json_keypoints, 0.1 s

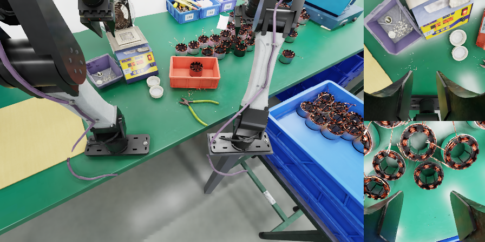R 492 -305 96, 33 -1 -94, -3 -100 0, 71. L 268 215 242, 47 1 -88, 1 -100 0, 34. Camera -253 17 544, 54 -4 -84, -4 -100 2
{"right": {"points": [452.0, -303.5, 209.1, 493.1, -259.0, 95.9, 490.2, -350.2, 95.8]}, "left": {"points": [211.6, 214.5, 347.6, 268.9, 188.2, 241.9, 268.1, 242.6, 242.0]}}

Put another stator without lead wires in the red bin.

{"right": {"points": [451.2, -307.1, 184.2, 492.6, -263.3, 70.7, 487.9, -355.4, 70.9]}, "left": {"points": [211.6, 214.5, 347.8, 268.9, 188.1, 242.1, 268.1, 242.7, 242.1]}}
